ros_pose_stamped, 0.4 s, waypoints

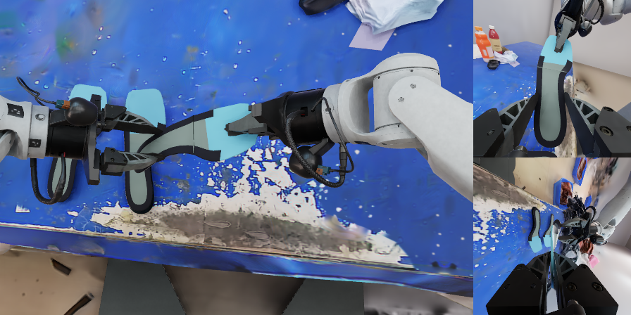R 374 16 245, 5 82 -57, -18 57 80, 5. L 363 130 198, 10 -91 -40, -96 -20 20, 49. Camera 110 -10 927, 31 2 -95, 6 -100 0
right_pose: {position: {x: 0.3744, y: 0.0160, z: 0.2448}, orientation: {x: -0.069, y: 0.884, z: 0.459, w: 0.063}}
right_gripper: {position: 0.0046}
left_pose: {position: {x: 0.3629, y: 0.1300, z: 0.1982}, orientation: {x: 0.682, y: -0.487, z: 0.365, w: 0.406}}
left_gripper: {position: 0.0489}

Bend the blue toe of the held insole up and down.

right_pose: {position: {x: 0.3706, y: 0.0215, z: 0.2473}, orientation: {x: -0.081, y: 0.913, z: 0.395, w: 0.061}}
right_gripper: {position: 0.0000}
left_pose: {position: {x: 0.3603, y: 0.1291, z: 0.1972}, orientation: {x: 0.711, y: -0.510, z: 0.322, w: 0.362}}
left_gripper: {position: 0.0050}
